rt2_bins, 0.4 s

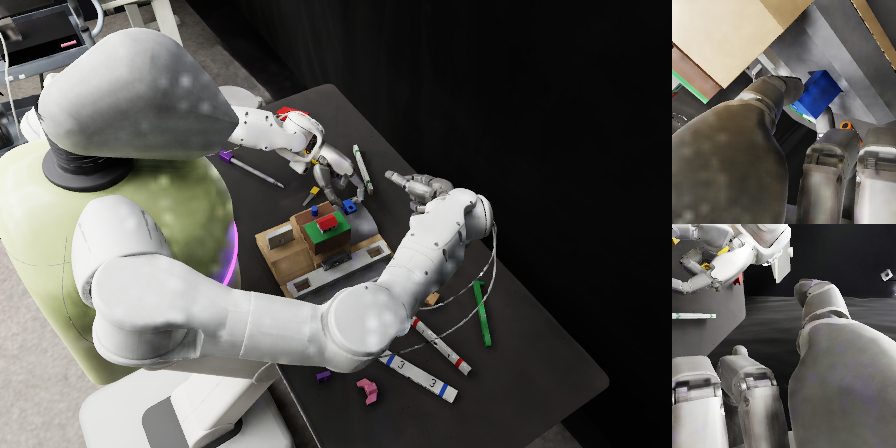R 545 -48 234, -42 86 -28, -71 -12 70, 67, tips -49 -54 204, -47 -131 202, -20 -74 103, 1 -77 96, 20 -84 87. L 494 78 58, -20 -68 -70, 98 -15 -14, 21, tips -43 78 197, -42 108 198, -20 74 102, 0 76 96, 18 82 86. Camera 68 -598 1023, 30 52 -80, 86 -50 0

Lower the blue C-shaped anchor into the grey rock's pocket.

0 128 128 128 128 128 128 66 128 128 128 128 128 128 128 128 128 128 128 128 128 128 128 128 128 127 128 128 128 255 128 128 128 128 128 128 128 128 128 128 128 128 128 128 128
